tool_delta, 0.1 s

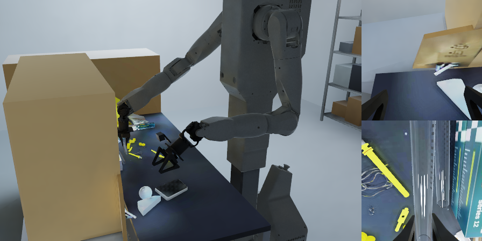R -324 802 1805, -1 100 0, -96 -1 -27, 18. L -90 644 1225, -72 59 -35, -34 14 93, 89. Base. Camera 869, 0 34 94, 100 0 0

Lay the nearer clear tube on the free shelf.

R513491500501500491487 L500500500 B500500500
